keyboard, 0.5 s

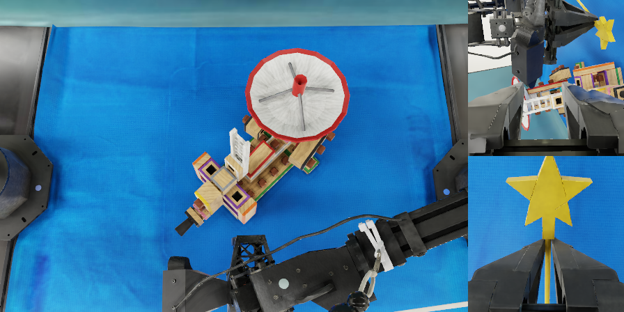R -1 671 -10, -17 99 -3, -3 3 100, 4. L -186 501 -67, 91 39 15, -38 92 -11, 29. Camera 791, -2 95 30, 100 2 0

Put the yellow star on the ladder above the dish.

R> d12 r51 s13 k1 q5 j8 x4 L> d52 f21 w4
